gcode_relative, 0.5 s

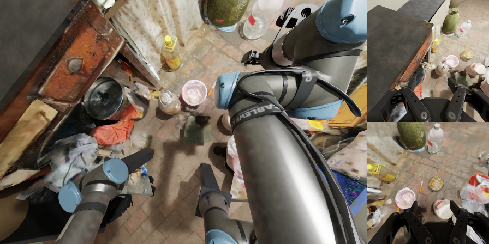R 692 -317 649, 34 -4 -94, -8 -100 1, 88. L 379 368 928, 48 0 -88, -2 -100 -1, 88. Camera 390 -126 1097, 2 13 -99, 22 -97 -12

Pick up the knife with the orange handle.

T1 G91 G1 X37.0 Y-6.9 Z-189.7 A0.4 B2.6 C-1.5 S87.6
